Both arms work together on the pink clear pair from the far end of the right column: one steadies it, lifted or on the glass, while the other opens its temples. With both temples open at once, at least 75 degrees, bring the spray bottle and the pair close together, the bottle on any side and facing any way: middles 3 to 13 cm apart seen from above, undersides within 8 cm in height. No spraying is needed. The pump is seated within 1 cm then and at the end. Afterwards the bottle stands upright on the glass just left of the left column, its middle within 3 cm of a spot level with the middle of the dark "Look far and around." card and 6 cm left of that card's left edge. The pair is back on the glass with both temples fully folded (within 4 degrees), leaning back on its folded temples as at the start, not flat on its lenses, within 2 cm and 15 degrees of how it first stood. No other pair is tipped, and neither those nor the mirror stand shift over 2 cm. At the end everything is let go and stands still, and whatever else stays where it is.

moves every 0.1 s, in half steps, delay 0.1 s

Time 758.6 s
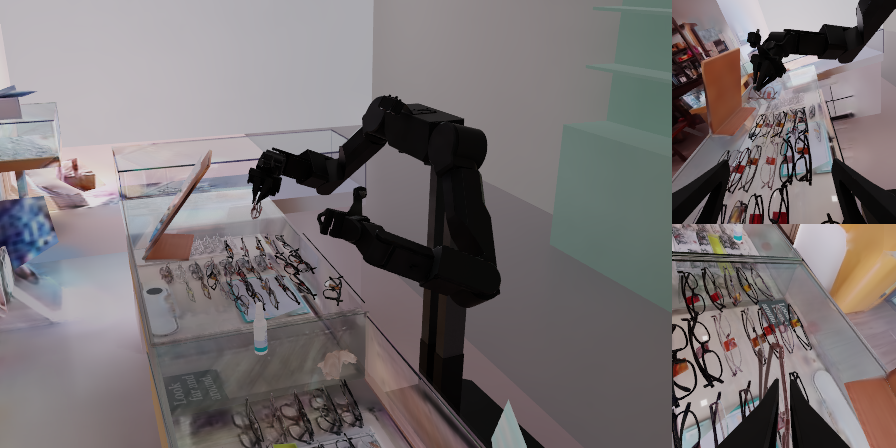C520 R441653733481545413404471506008e489656835 L496646677450509586583534544080e588665625

R540458463473476497492 Le507486490
R534460467473478497492 Le507486490
R535458463471476496492
R535460463473476497492
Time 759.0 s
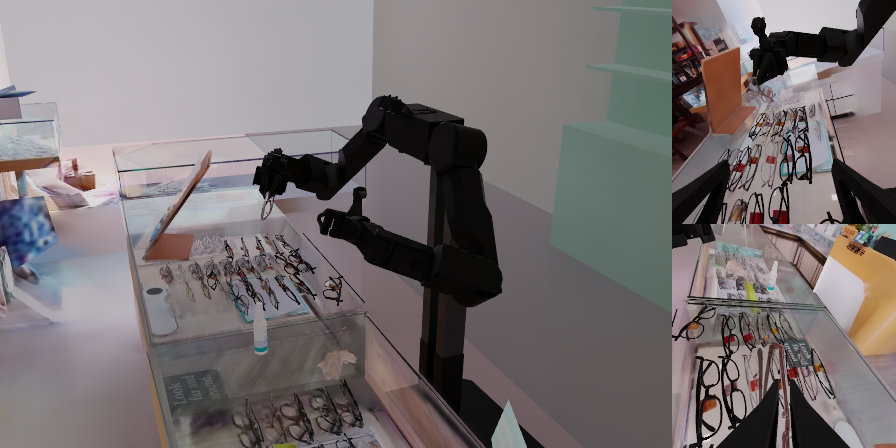C520 R450647726497529404404474495008e488659831 L496647677450510586583534544080e588664624

R534460462473476497492
R538462462474474495492
R539464460474474495492
R539462460474476495492
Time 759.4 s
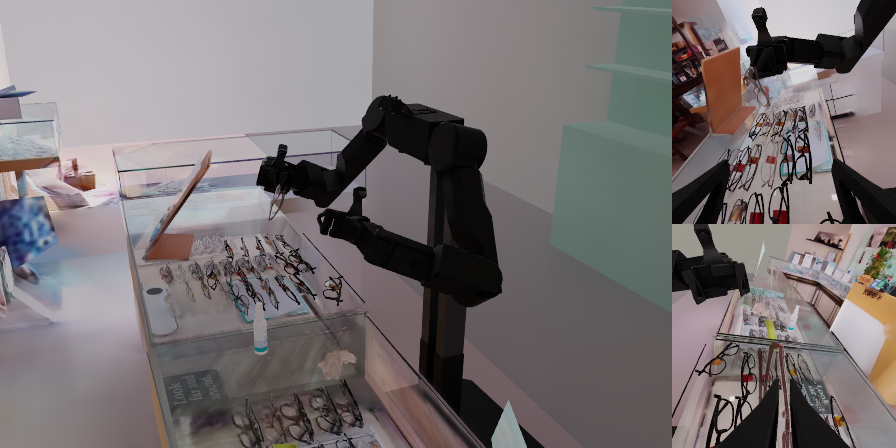C520 R459639717519508402406474480008e486664822 L496647677450510586583534544080e588664624

R539462460474476495492
R541462461474474495492 L493492521
R538462462474474495492 L485486539e480494496
R538464462473474497492 L486478553e471498496
